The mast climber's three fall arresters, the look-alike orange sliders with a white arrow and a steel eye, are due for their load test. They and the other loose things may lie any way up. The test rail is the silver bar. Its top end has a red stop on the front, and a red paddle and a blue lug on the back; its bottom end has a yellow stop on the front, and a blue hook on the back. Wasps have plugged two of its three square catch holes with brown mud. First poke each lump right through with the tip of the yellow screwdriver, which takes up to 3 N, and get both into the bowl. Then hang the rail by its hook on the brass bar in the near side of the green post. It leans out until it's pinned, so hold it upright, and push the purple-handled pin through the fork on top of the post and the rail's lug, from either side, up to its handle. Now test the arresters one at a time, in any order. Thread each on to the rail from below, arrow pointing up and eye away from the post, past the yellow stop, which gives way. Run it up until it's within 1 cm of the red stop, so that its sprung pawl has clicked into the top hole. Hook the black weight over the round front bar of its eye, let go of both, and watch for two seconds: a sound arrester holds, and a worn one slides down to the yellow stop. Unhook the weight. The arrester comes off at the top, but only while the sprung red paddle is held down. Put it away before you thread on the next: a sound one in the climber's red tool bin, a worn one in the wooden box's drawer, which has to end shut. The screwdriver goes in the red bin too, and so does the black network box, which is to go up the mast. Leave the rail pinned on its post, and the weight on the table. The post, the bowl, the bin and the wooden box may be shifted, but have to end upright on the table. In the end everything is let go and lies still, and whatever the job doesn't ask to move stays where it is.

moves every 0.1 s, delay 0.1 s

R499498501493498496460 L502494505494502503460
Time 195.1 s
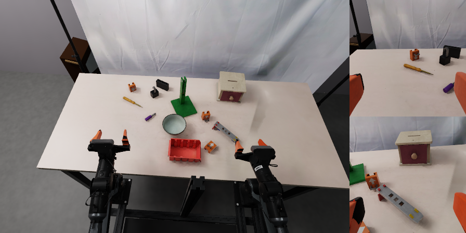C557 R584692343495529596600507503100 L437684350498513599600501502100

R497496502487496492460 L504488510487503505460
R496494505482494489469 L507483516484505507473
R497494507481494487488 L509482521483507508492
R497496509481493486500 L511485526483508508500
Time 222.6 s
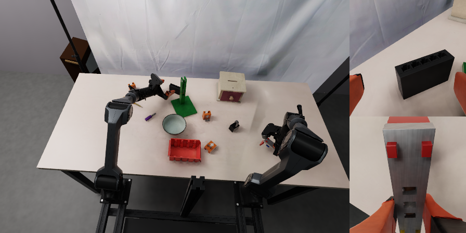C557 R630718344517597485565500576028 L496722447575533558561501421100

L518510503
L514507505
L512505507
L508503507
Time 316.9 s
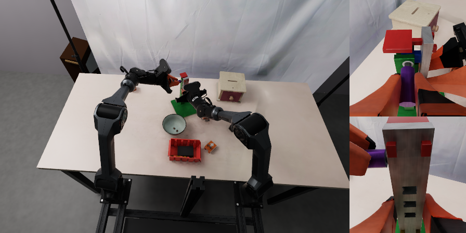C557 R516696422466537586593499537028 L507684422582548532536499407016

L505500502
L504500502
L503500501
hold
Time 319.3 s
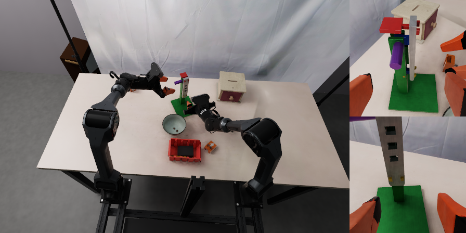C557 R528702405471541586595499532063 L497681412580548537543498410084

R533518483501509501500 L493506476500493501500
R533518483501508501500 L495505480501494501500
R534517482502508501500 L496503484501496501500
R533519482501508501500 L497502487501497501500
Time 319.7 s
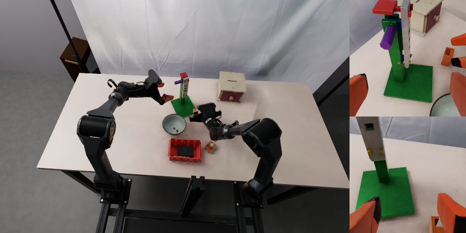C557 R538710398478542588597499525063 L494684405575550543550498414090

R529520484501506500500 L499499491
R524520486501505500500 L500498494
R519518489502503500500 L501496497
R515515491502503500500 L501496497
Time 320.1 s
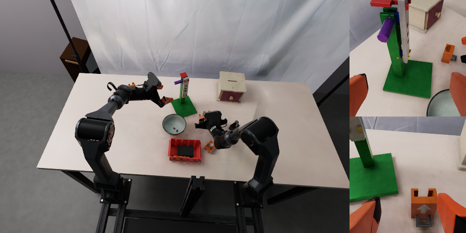C557 R546717392483542589598499519063 L493685403574551545552499415090

R512511493 L501496497
R510508495 L501496497
R508506495 L501497497
R507506495 L501498498
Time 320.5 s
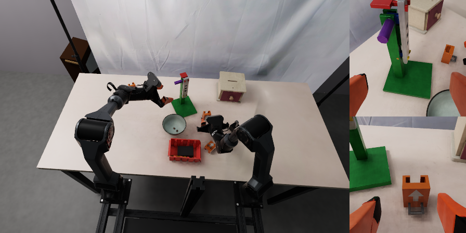C557 R549720390485542590599499517063 L493684403574550545552499415090

R508507494
R508507494
R508507494
R506505496
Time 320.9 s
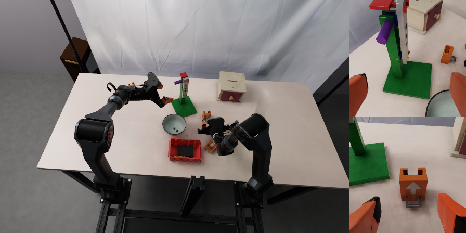C557 R550723388485541590599499517063 L493684403574550545552499415090

R505502497
R504501498
R504500498
R504500498
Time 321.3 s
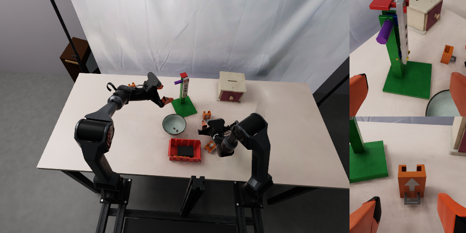C557 R550723388485541590599500517063 L493684403574550545552499415090

R504501498
R503500499
R502500500
hold
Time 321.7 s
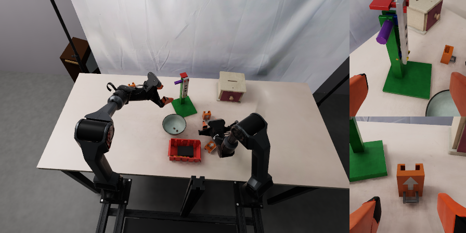C557 R551723387485541590599499517063 L493684403574550545552499415090

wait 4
R498505513
R496509523499501500500
R495508523
R494508521
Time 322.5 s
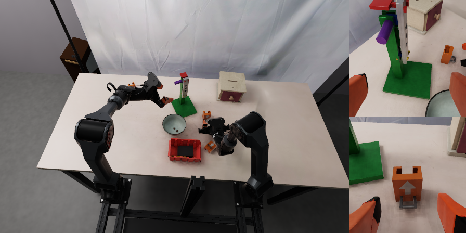C557 R551725392486540590599500515063 L493684403574550545552499415090

R494509519
R495509518
R496507512
R496506510
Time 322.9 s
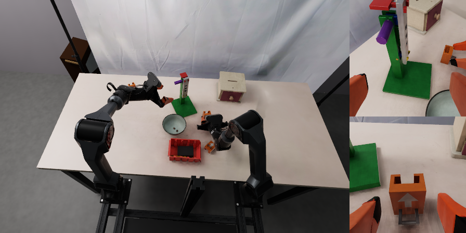C557 R550727397486541590599500515063 L493684403574550545552499415090

R496505510
R496505510
R497504509
R497504508
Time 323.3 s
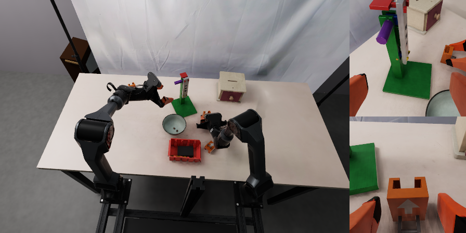C557 R550729400486541590599500515063 L493684403574550545552499415090

R496504509
R496504508
R497503506
R498503505
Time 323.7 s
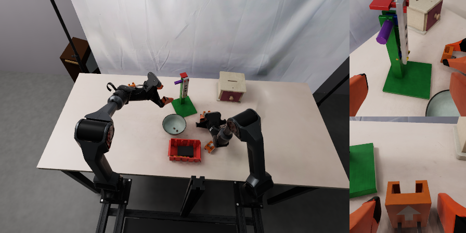C557 R550730402486541590599500515063 L493684403574550545552499415090

R498502504
R497501503
R497501502
R498501501
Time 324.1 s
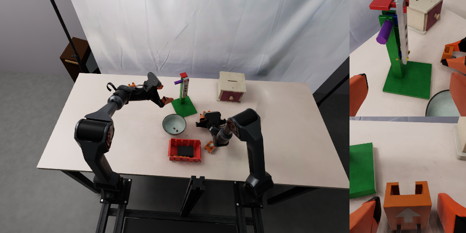C557 R550730403486541590599500515063 L493684403574550545552499415090

R498501501500499500460
R498501502500499500460
R498500502500499500460
R499499501500500500462
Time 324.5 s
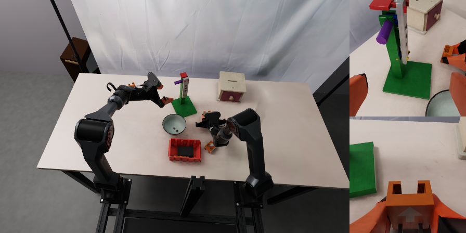C557 R549731403486541590599500516038 L493684403574550545552499415090

R499499501500500500462
R499500500500500500462
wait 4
R500486500
R499472500
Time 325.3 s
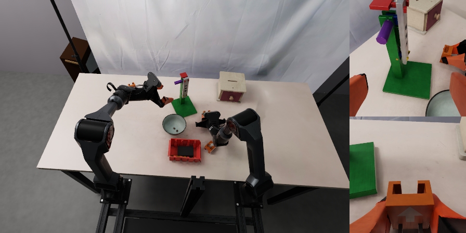C557 R549731403485542590599500516039 L493684403574550545552499415090

R492466504500498500490
R485468507501496501490
R474480512501493501490
R465488516501491501490
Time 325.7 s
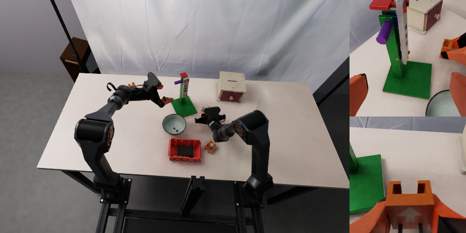C557 R546722405483542589598500518039 L493684403574550545552499415090

R463492517502490501490
R460497516501489500490
R460500515501488499490
R467500512501490499490
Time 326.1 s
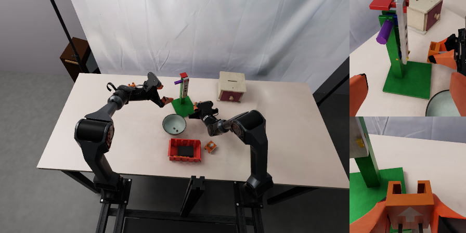C557 R535720412474541587596501528039 L493684403574550545552499415090

R471502512501492500490
R474503512501495500490
R480503509501496500490
R483502507
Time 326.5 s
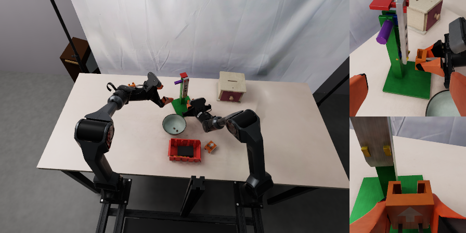C557 R526722416467540585593500536039 L493684403574550545552499415090

R485501507
R486501507
R488499506
R491499506
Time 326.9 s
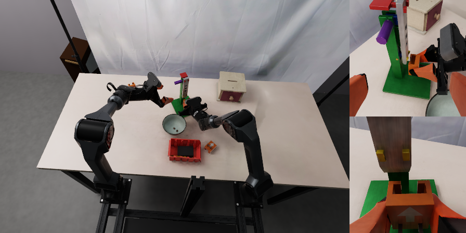C557 R521723419465540585592500538039 L493684403574550545552499415090

R492498505
R492497505
R492497504
R492497504
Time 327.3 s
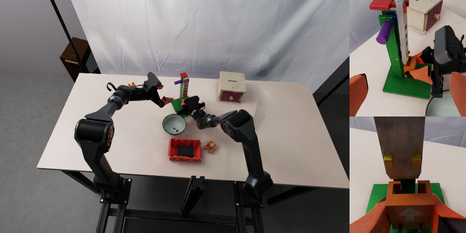C557 R518723420465540585592500538039 L493684403574550545552499415090

R495498503
R497498502
R499498501
R499498501
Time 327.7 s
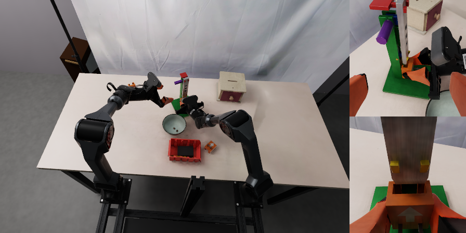C557 R517723421465540585592500538039 L493684403574550545552499415090

R499497501
R499497501
R499497501
R499498500
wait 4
R501498501
R502497501
R502497501
R502496501
R502496501
R502496501
R502496501
R502496501
R502495500
R502494500
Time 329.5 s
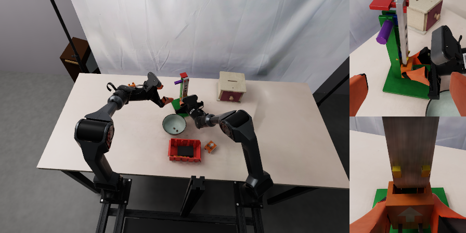C557 R516722421465540585592500538039 L493684403574550545552499415090

R502495500
R502495499
R502496499
R502496499498501499490
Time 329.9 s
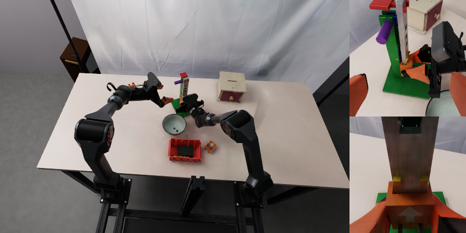C557 R516719421465539585592500538039 L493684403574550545552499415090

R502498499
R501498499
hold
hold
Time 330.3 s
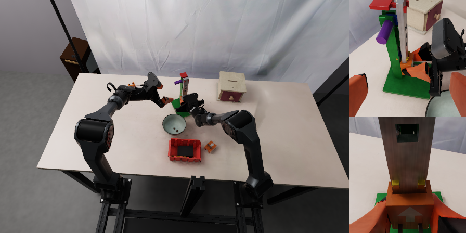C557 R517718421466541585593500538039 L493684403574550545552499415090

hold
hold
R499496500
R499493500501500501490
R499491500
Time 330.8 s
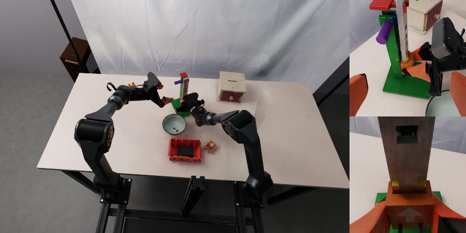C557 R517718421466541584593500538039 L493684403574550545552499415090

R499490499
R500489499501500501490
R500488499
R500487500502499500490
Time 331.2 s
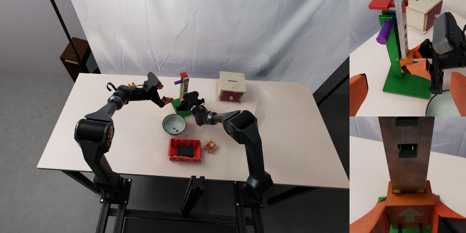C557 R517715421466541585593500537039 L493684403574550545552499415090

R500485500
R500483500
R500479501503500501490
R500475502503501501490
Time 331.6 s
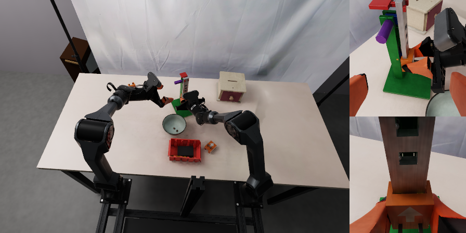C557 R517713420465542584592500538039 L493684403574550545552499415090

R500474502503501502490
R500477502
R499478502
R499477502
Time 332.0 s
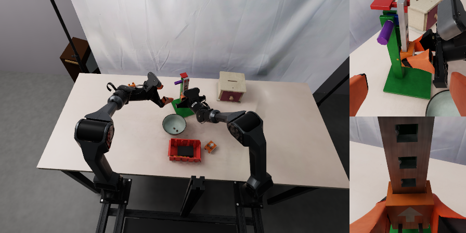C557 R517708420466541584593500537039 L493684403574550545552499415090

R499477502
R499477502
R499477502
R499477502
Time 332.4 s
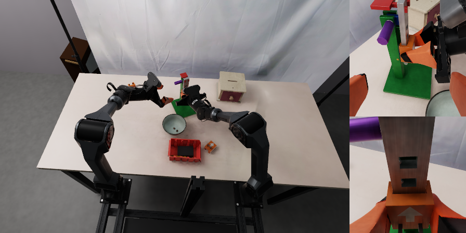C557 R517703420466541584593500537039 L493684403574550545552499415090

R500477502
R500479502
R500481502
R500481502
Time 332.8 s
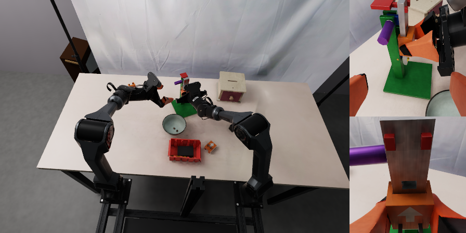C557 R517697420466541585593501537039 L493684403574550545552499415090

R500478503
R501477502
R501477502
R501483502501500500490
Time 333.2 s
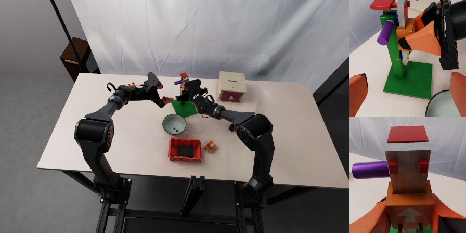C557 R517693420465540585593501538039 L493684403574550545552499415090

R501485503
R501485503
R501485503
R501485502
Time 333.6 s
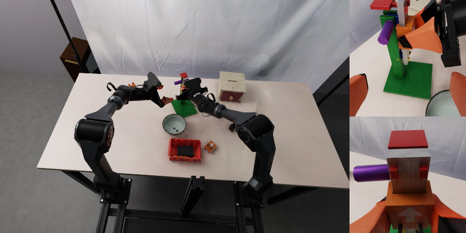C557 R517692420465542584593500538039 L493684403574550545552499415090

R501485502
R501489503
R500494503
R501496502
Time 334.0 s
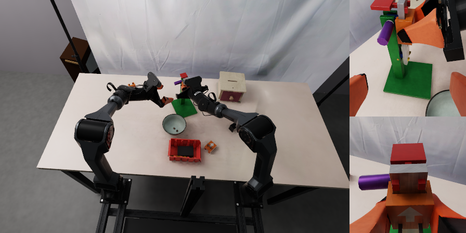C557 R517688420465540585593501538039 L493684403574550545552499415090

R501498502
R501498502
R501499502
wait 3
R500499501500500500524
R500499500500500500524
R500500500500500500519
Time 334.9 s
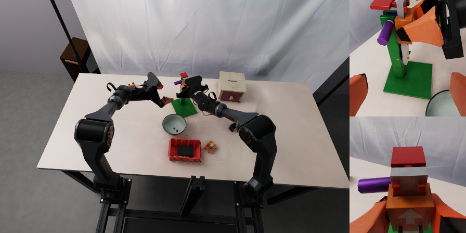C557 R517687421465540585593500538050 L493684403574550545552499415090

R500504498
R500504498
R500504498
R500504498
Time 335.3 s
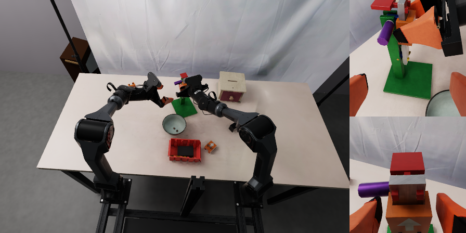C557 R517687421465539585593500538061 L493684403574550545552499415090

R506498485
R511493473
R509491476
R513488476501501499500
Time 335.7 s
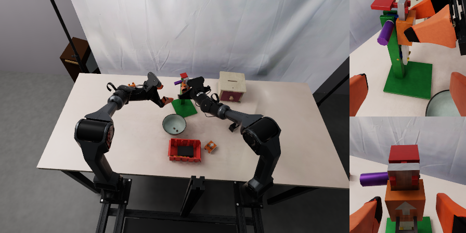C557 R520686417466540585593500537061 L493684403574550545552499415090

R519488474
R530491478502502496509
R537494485503503495509
R538496492504504494500
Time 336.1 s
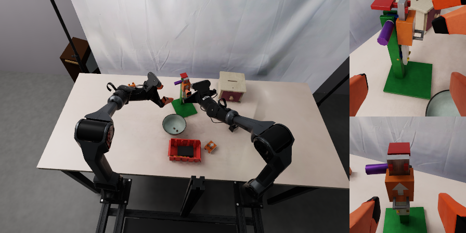C557 R526682408468540586593499536067 L493684403574550545552499415090

R539498494504504493500
R540499494505504493500
R542499494505504492500
R543500491505503492500
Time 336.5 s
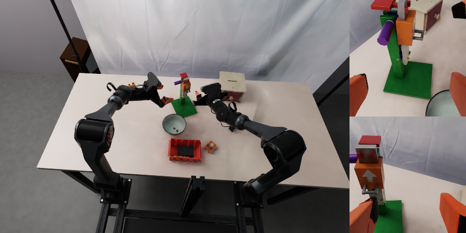C557 R540681405475539589595490531069 L493684403574550545552499415090

R542500489504503492500
R542501487504503493500
R540503486504503493500
R540504484504503492500
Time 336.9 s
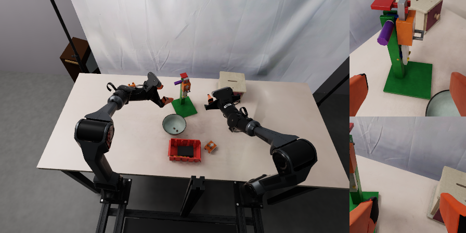C557 R554681401482537591594480527069 L493684403574550545552499415090

R538505484504503492500
R538508487504503491500
R539511489503502491500
R537512491503501491500
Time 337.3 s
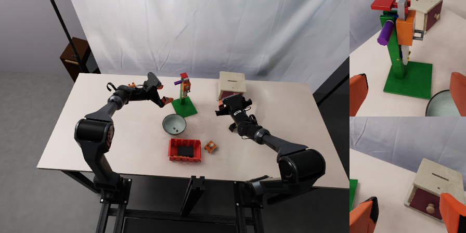C557 R568684395489535593593470522069 L493684403574550545552499415090

R535516491502500491500
R532520491501498491500
R528520491500498492500
R522526487498495495500
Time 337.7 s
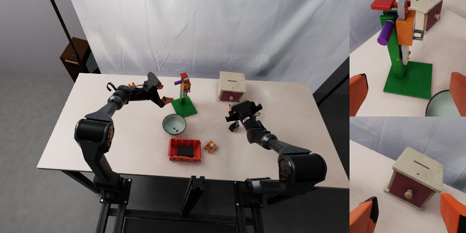C557 R581688392494534594589460520069 L493684403574550545552499415090

R518532482496493497500
R512531481495493498500
R504531477493492501500
R500532473492491504500
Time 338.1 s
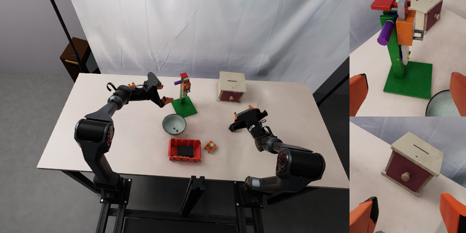C557 R588696386491537592586456526069 L493684403574550545552499415090

R498531473491491506500
R497533476490490509500
R497534480488489511500
R502535487487489514500
